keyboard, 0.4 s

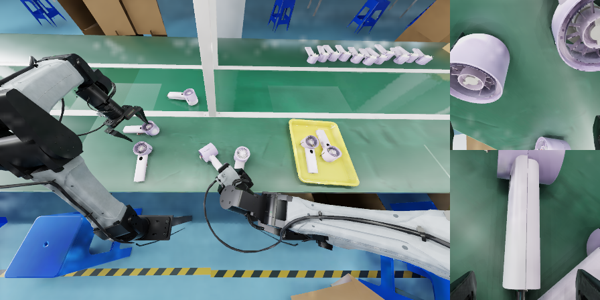R 21 491 124, -38 65 66, 74 -22 64, 67. L -361 446 307, 31 94 -15, 43 0 90, 97. Camera 550, 2 90 44, 100 -2 0

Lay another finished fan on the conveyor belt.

R> d1 f2 s1 x1 L> d1 f5 s4 k1
